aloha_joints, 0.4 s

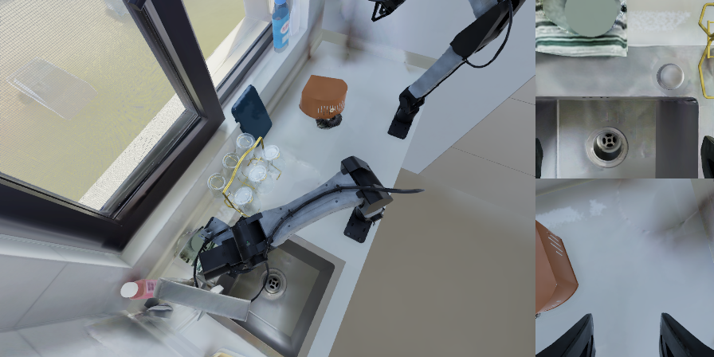R joints -28 78 100 -88 -6 -12, 244 -339 303, 41 -10 -91, -25 -97 -1, 42. L joints 53 112 100 -63 19 49, 303 543 150, 42 1 -91, 2 -100 0, 98. Camera 124 560 818, 27 -33 -91, -87 -49 -8
[0.929, 1.950, 1.748, -1.097, 0.337, 0.860, 0.99, -0.482, 1.360, 1.746, -1.538, -0.100, -0.201, 0.42]

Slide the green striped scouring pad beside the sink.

[0.944, 1.908, 1.719, -1.095, 0.383, 0.884, 1.00, -0.482, 1.360, 1.746, -1.538, -0.100, -0.201, 0.42]
